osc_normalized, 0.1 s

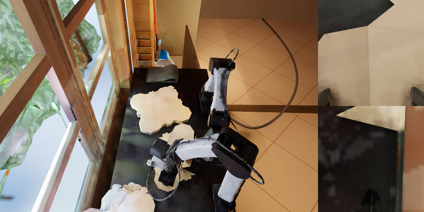R 98 78 35, 43 20 -88, 89 -28 37, 0. L 231 178 15, 10 -5 -99, -32 -95 1, 76. Camera 256 606 936, 3 -69 -72, -100 -4 0

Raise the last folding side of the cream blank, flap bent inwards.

[0.021, -0.005, 0.021, 0.010, 0.038, 0.000, 1.00, 0.001, 0.002, 0.000, 0.000, -0.002, 0.007, -0.55]
